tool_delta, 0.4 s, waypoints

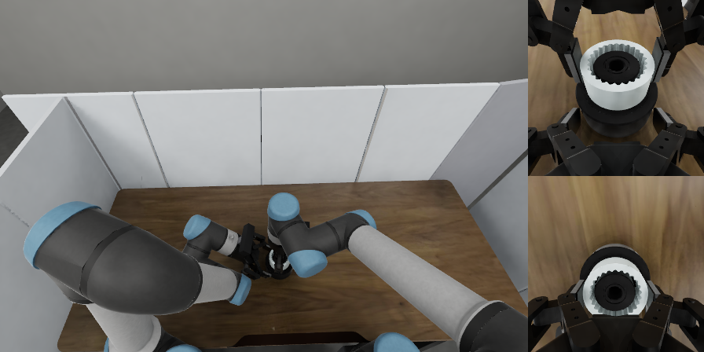R 41 842 387, 0 100 1, -12 1 -99, 65. L 9 888 392, 76 64 -9, -12 0 -99, 82. Camera 912, -1 75 66, 100 1 0

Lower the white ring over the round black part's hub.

R500500507500500500460 L500500500500500500460
